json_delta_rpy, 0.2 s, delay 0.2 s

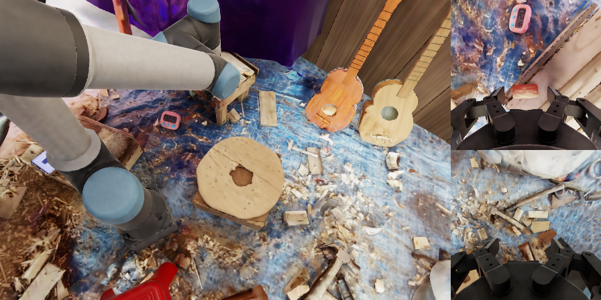R 331 -257 422, 1 -2 -100, -66 -75 1, 85. L 370 514 193, 0 0 -100, 49 87 0, 70. Camera 138 8 864, 22 38 -90, 87 -49 1

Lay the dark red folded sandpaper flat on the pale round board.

{"left": {"rotation": {"roll": 0.0, "pitch": -0.1, "yaw": 0.0}, "grip": 0.34}}
